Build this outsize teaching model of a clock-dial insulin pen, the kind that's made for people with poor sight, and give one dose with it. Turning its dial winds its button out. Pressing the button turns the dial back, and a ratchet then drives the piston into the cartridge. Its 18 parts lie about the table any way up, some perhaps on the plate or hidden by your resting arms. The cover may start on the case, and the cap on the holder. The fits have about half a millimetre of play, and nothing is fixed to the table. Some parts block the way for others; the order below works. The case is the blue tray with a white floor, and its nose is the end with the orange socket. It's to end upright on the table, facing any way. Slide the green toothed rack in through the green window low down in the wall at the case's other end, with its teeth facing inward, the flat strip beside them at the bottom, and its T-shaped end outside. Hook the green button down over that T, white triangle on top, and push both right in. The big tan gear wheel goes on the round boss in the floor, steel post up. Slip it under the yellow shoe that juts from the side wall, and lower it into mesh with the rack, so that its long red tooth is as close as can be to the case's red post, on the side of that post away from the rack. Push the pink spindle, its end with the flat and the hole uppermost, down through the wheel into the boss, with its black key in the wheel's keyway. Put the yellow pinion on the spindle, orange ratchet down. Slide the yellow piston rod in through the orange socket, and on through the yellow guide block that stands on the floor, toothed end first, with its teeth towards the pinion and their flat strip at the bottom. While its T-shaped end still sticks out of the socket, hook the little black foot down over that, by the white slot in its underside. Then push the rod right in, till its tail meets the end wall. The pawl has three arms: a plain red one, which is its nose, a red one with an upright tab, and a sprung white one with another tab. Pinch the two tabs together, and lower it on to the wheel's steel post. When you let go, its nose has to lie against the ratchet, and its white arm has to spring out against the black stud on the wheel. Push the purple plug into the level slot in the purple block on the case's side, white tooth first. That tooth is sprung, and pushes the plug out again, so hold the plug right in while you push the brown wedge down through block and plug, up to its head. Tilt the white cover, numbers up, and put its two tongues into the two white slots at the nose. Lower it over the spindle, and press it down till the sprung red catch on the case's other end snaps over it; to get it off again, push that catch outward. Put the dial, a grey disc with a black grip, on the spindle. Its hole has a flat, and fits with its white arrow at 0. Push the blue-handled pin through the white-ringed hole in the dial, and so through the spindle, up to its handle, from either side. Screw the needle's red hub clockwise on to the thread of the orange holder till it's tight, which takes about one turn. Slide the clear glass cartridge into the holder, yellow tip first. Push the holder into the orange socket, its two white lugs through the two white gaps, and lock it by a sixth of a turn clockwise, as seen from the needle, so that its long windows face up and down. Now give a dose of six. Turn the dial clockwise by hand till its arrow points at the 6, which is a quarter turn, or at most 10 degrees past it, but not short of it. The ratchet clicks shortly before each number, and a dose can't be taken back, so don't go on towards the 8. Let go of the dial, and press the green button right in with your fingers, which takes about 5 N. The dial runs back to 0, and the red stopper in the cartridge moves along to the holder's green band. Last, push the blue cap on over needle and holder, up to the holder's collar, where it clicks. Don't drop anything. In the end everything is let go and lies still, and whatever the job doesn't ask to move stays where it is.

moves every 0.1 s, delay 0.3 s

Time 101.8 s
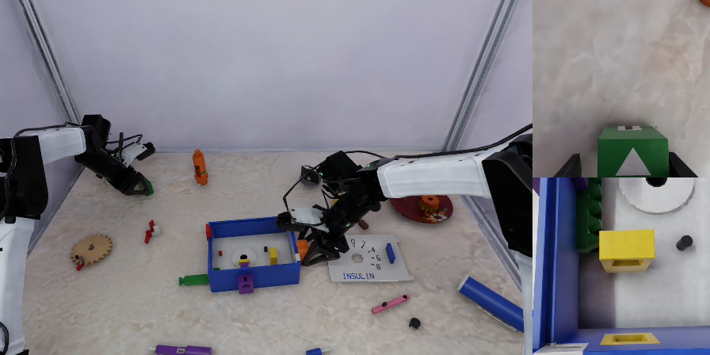C540 R519652368443582494490501599054 L412660433537586536572499430058

L505500502502501500494
L502500500500501500494
L499501498499500500488
L498502497499500500488
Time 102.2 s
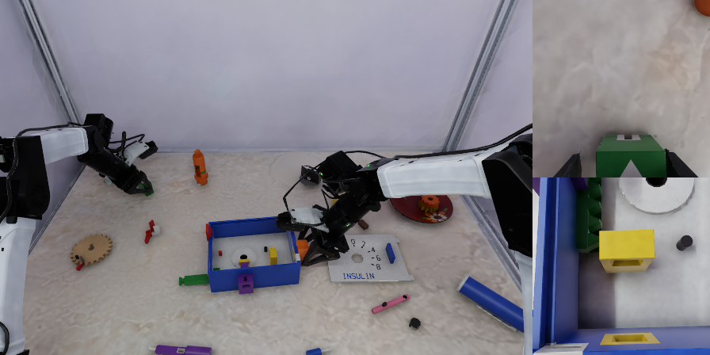C540 R519652368443582494490501599054 L414660435537585538571501430057

L498502497499500500488
L499502497499500500488
L499502497499500500488
L499502498499500500488
